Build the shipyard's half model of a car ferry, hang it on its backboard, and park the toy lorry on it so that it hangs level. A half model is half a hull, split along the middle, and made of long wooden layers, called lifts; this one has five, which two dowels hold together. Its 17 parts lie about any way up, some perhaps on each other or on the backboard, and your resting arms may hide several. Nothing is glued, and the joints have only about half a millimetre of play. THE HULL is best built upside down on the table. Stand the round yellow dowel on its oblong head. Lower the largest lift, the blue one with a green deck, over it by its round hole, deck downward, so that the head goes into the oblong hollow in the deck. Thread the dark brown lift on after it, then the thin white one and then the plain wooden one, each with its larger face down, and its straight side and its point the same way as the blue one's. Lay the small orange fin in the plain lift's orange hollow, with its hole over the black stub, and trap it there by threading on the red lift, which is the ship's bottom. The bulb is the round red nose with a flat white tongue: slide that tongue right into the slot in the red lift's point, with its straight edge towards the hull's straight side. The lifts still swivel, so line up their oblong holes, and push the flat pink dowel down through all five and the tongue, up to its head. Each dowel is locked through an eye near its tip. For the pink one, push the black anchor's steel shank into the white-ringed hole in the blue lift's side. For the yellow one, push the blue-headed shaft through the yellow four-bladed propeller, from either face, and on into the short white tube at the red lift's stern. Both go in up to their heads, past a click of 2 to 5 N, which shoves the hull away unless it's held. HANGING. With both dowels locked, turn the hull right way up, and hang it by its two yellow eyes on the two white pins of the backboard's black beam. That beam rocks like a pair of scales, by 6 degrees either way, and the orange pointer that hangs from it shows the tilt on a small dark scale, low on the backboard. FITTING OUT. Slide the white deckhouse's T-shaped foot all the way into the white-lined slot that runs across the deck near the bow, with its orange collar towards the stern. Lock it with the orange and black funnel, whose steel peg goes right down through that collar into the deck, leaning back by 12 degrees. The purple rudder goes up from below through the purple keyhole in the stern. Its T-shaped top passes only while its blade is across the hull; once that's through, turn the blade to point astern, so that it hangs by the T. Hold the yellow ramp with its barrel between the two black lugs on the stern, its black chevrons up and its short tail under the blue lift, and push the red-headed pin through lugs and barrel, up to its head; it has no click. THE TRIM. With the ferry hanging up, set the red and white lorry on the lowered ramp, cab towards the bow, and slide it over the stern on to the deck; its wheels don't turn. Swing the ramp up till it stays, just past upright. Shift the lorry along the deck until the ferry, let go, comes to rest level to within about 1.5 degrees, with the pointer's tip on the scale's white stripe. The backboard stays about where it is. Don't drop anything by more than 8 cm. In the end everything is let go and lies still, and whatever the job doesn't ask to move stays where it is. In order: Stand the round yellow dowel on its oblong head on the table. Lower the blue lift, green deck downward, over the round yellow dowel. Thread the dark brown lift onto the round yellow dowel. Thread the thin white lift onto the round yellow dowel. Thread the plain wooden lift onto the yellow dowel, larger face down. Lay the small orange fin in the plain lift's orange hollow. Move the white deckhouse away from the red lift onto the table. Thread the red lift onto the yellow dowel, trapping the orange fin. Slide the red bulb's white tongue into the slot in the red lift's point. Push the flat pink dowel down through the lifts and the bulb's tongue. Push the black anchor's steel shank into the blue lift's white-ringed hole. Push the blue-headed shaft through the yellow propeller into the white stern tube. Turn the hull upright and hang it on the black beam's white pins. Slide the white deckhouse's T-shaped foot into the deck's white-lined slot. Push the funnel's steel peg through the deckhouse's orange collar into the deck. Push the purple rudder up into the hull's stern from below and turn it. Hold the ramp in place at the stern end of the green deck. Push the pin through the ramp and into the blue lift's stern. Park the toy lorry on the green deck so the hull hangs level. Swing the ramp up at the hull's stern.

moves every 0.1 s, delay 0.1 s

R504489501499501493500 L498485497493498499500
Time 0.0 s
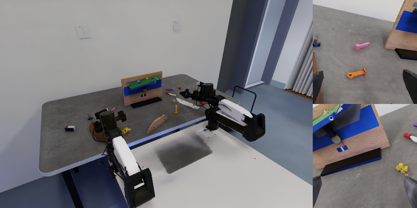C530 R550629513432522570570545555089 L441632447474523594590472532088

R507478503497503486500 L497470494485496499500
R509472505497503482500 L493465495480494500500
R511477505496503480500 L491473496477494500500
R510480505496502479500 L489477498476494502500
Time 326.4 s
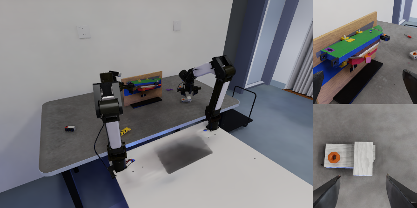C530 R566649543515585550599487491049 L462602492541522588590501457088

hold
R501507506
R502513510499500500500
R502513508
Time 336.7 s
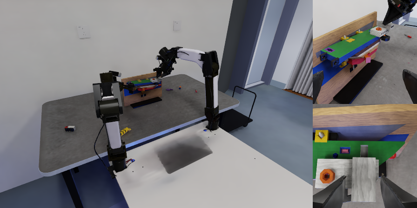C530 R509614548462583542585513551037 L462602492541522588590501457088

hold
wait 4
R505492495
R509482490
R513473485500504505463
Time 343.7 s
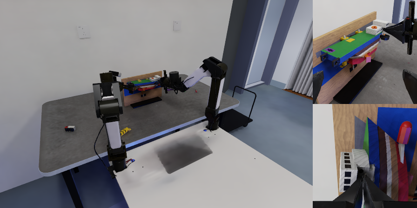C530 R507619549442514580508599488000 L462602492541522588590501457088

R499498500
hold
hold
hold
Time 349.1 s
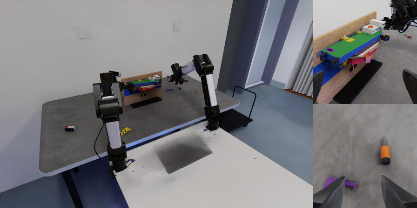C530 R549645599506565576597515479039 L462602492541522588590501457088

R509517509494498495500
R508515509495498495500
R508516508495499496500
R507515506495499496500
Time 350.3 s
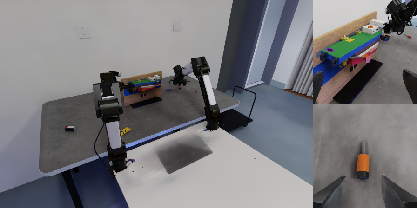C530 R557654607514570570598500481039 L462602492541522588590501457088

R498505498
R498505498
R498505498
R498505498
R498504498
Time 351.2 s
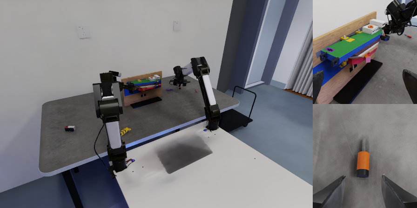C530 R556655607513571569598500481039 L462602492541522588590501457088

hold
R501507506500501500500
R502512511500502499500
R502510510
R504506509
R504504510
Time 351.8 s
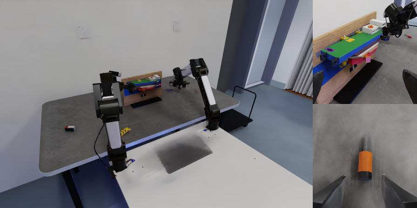C530 R556660609513572568598500481039 L462602492541522588590501457088

R504505509
R503504507
R502502508
R502501507
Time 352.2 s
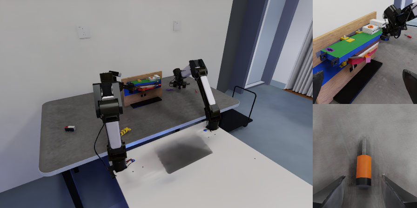C530 R557662612514572568598500480039 L462602492541522588590501457088

R502502507
R501502507
R501502507
R501500504
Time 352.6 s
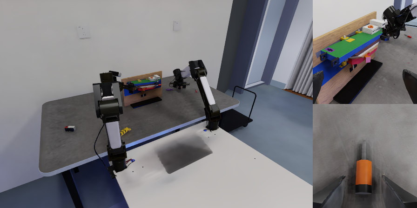C530 R558664614515572568598500479039 L462602492541522588590501457088

R501499503
R501499502501500500461
R500498502501500500461
R501498502501500500477
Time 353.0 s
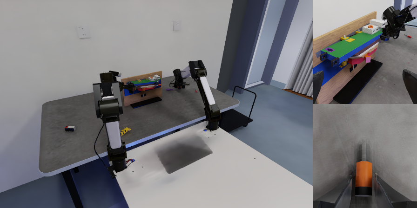C530 R558664614515572568598500479017 L462602492541522588590501457088

R500499502501500500484
R500499502501500500484
R500499501500500500484
hold
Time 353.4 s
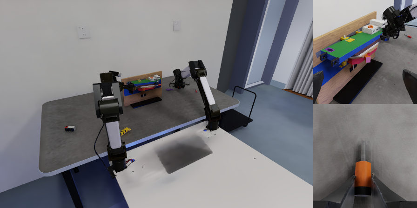C530 R558664614514571568598500479017 L462602492541522588590501457088

hold
hold
hold
R497487496500501501490
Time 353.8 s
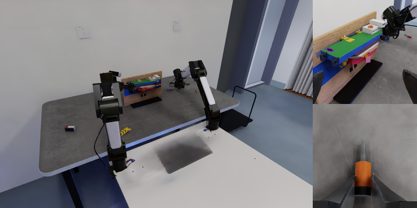C530 R558664614514572568598500479017 L462602492541522588590501457088

R494473493500501503490
R483458490501504511490
R472451489502506518490
R467454485500508522490
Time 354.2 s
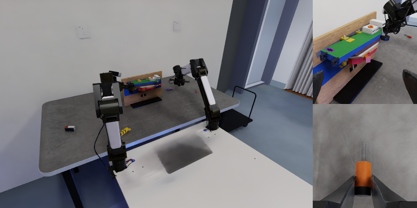C530 R553651612509572568596511475017 L462602492541522588590501457088

R469458483498509522490
R472460480497509522490
R472459477496509522490
R474459475495509522490
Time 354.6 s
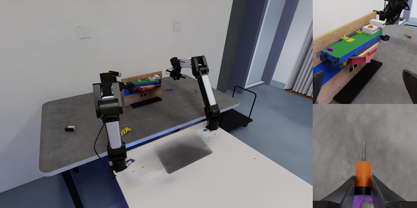C530 R541636605496575566587535465017 L462602492541522588590501457088

R475458472495509521490
R477459470494510521490
R478459468493510521490
R481460465492510520490
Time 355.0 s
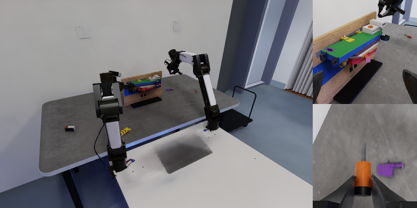C530 R532620595484577562570553453017 L462602492541522588590501457088

R483461463491510520490
R484461461491510519490
R485462460490510519490
R488463457489510518490
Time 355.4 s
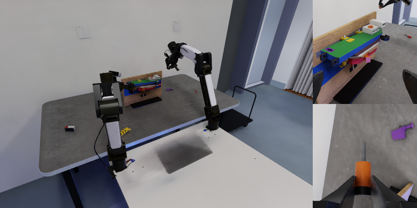C530 R525605582472577557550562440017 L462602492541522588590501457088

R491464456488510518490
R493465454487510518490
R494466453487510517490
R494472454486510516490
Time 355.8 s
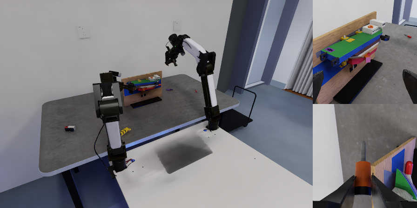C530 R522591566461577550527561426017 L462602492541522588590501457088

R494476456485510516490
R491482463484510515490
R488486467484510515490
R482495474483510514490
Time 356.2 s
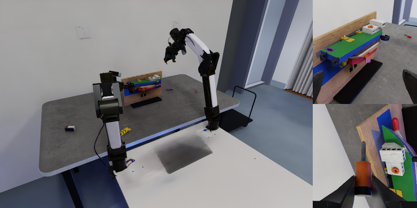C530 R518584553451577541507550414017 L462602492541522588590501457088

R478500480483510514490
R472509489483510512490
R467515496484509511490
R473514499488507509490
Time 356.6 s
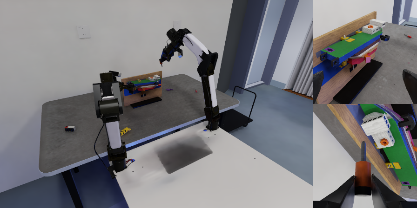C530 R507587548444577531490532406017 L462602492541522588590501457088

R476512498489506508490
R477510499490505507490
R477512498490505506490
R481511498492504505490
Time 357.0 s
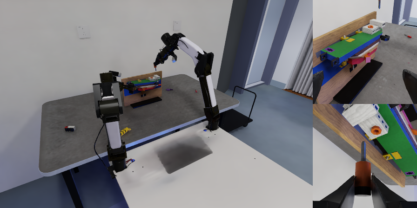C530 R499592548440576526482518403017 L462602492541522588590501457088

R489504498495503504490
R493506498496502503490
R495508498497501502490
R495507497498501502490
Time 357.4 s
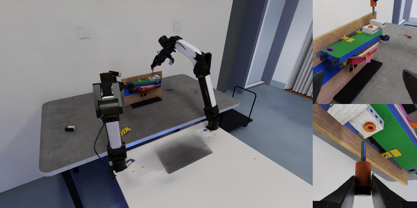C530 R495596548439576523478512403017 L462602492541522588590501457088

R496503497
R496502497498501502490
R496502497
R496504497498501502490
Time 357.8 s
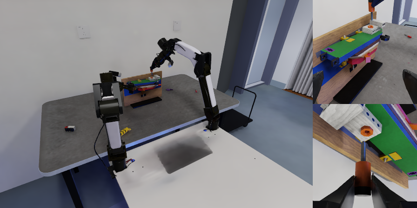C530 R494598548438575523477511403017 L462602492541522588590501457088

R497504497
R498499497
R499496497
R500496497
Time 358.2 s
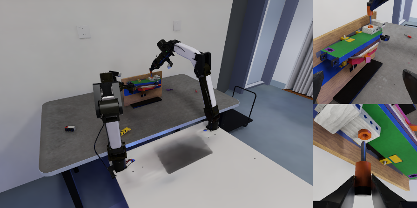C530 R493600548438575523477510403017 L462602492541522588590501457088

R500497497
R500497497
R500497497
R500497497
R501499498
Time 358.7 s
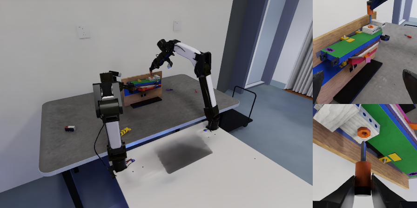C530 R493599548437574523476510403017 L462602492541522588590501457088

hold
hold
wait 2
R500503502499499500490
R500505503498498500490
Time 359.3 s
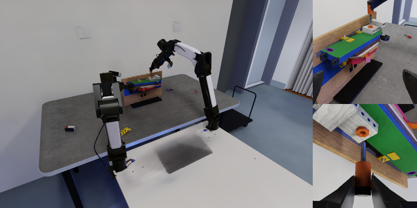C530 R493599547437574522477509403017 L462602492541522588590501457088

R500505503
R501507503
R500507502
R500505502
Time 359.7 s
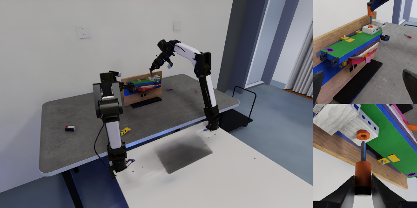C530 R493602548437575520478507403017 L462602492541522588590501457088

hold
hold
hold
hold
R499500502
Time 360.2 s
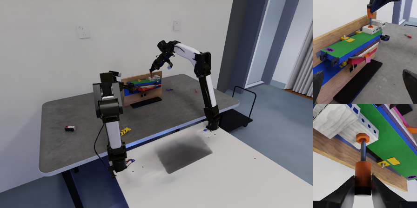C530 R493602548437575520478507403017 L462602492541522588590501457088

R500501502500500499490
R500501502
R500505501
R500508501
